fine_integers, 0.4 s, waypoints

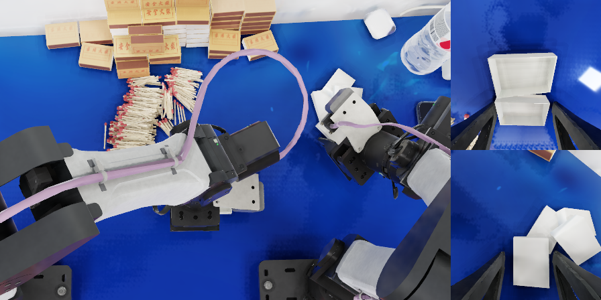R 234 -266 24, 54 38 -75, 71 -68 17, 51. L 131 -39 13, 0 0 -100, -100 0 0, 60. Camera -2 0 852, 24 -10 -97, -3 -99 10
23387,-26610,2387,-25712,-11864,-10432,5081,13124,-3867,1346,22159,-22243,49,6046

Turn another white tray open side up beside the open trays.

23511,-26995,2265,-25960,-12070,-10318,3224,13101,-3819,1303,22161,-22245,37,6164
